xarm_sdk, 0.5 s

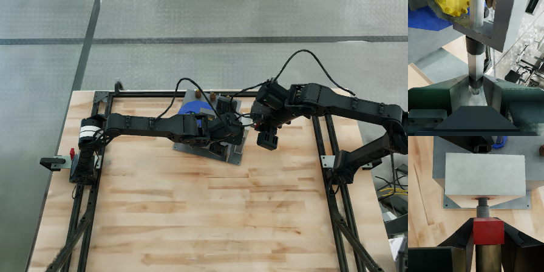R 118 -154 199, 15 40 -91, 97 -24 5, 17. L 136 -69 199, 58 -54 -61, 64 -16 75, 17. Camera -310 19 1023, 43 1 -90, 0 -100 -1
right.set_servo_cartesian([118.0, -154.2, 199.2, 176.6, -24.9, 77.7])
right.set_gripper_position(181)
left.set_servo_cartesian([136.0, -68.7, 199.2, 129.0, 14.8, 58.8])
left.set_gripper_position(179)

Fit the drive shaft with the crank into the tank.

right.set_servo_cartesian([119.7, -148.0, 199.2, 176.7, -25.0, 77.6])
right.set_gripper_position(0)
left.set_servo_cartesian([136.0, -68.5, 199.2, 129.0, 14.8, 58.8])
left.set_gripper_position(0)
